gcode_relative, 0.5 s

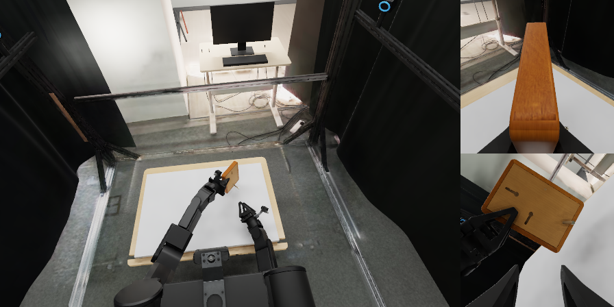R 485 -141 92, 93 35 11, 28 -47 -84, 40. L 609 -72 161, 70 -65 -30, -67 -74 2, 21. Camera -113 -51 1202, 65 -4 -76, -11 -99 -3

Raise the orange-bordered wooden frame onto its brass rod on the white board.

T1 G91 G1 X-0.7 Y-3.5 Z-0.4 A-0.4 B-0.2 C0.1 S40.5
T2 G91 G1 X15.2 Y-45.4 Z-21.3 A15.6 B-13.2 C-10.8 S0.1
